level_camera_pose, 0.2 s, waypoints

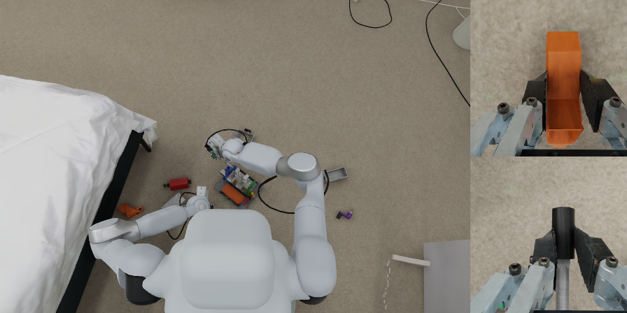R -121 1366 526, -40 86 31, 62 0 79, 19. L -148 1451 249, 1 99 17, 100 0 -6, 28. Camera 1495, 0 94 34, 100 0 0
R470841381460586531562500579019 L463863312501599517600500494028

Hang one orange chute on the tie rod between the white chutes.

R470841381460586532562500579006 L463859312501599517600500494015
